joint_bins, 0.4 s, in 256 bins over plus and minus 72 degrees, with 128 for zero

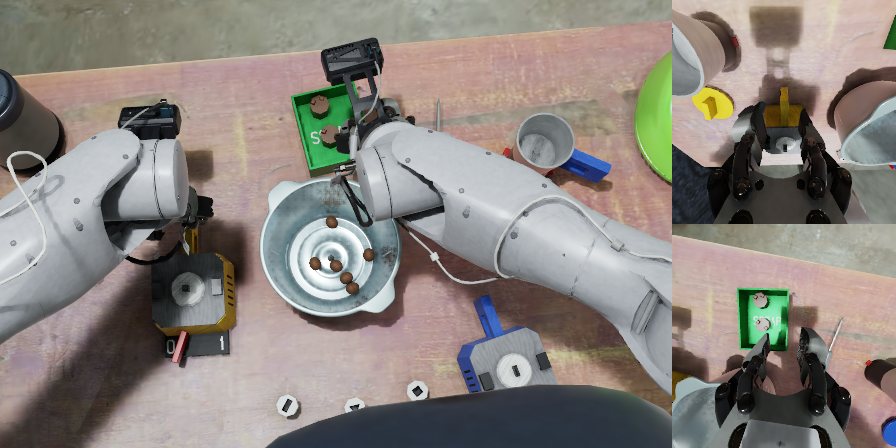R joints -28 -73 6 -67 -16 42 33, 546 -46 88, 55 10 -83, 18 -98 -1, 39. L joints 21 -53 -2 -80 1 40 -56, 441 201 95, 9 0 -100, -3 -100 0, 40. Camera 194 27 1082, 22 -2 -98, -9 -100 0

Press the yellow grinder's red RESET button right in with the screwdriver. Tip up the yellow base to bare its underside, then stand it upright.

119 139 136 111 123 145 130 96 128 128 128 128 128 128 128 88
